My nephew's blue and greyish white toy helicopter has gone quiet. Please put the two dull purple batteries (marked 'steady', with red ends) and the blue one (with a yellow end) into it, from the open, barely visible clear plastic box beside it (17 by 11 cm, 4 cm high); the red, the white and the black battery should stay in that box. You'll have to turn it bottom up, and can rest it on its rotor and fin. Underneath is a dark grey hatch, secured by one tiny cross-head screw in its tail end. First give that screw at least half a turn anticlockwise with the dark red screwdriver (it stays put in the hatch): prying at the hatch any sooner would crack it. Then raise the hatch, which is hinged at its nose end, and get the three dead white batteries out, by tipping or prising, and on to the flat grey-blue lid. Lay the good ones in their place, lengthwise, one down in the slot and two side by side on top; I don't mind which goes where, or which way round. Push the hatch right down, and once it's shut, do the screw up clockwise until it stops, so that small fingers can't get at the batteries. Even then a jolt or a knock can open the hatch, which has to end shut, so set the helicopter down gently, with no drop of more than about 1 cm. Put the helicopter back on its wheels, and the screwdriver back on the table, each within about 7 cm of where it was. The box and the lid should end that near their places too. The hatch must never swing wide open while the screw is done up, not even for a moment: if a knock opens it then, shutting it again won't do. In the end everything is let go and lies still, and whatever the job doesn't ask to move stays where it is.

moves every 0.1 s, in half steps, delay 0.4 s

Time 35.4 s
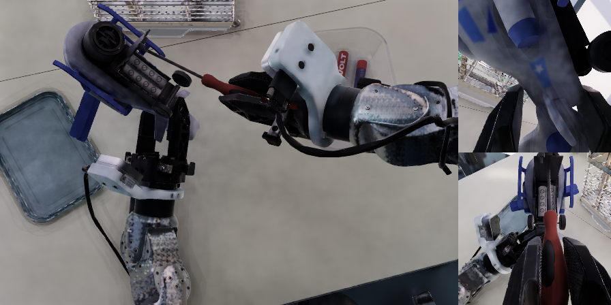C571 R499623310416539538545510589018e574619278 L483645319512461591576444466040e481651233

R492482500503500507490
R494482501503500505490
R494484501
R496488501
R498494502
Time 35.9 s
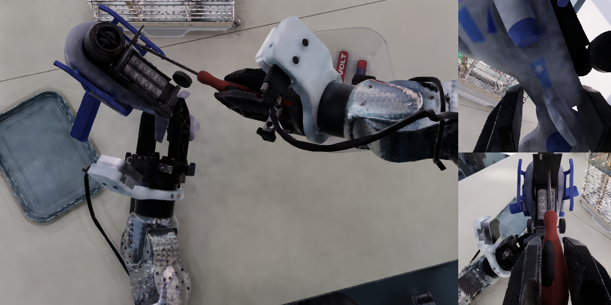C571 R498623311416539539546511588018e573618279 L483645319512461591576444466040e481651233

R500496500
hold
hold
hold
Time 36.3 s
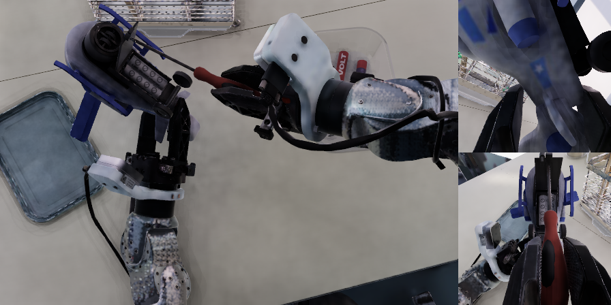C571 R497621311416537539546511588018e572618279 L483645319512461591576444466040e481651233

hold
R526504485
R553510473
R571514461
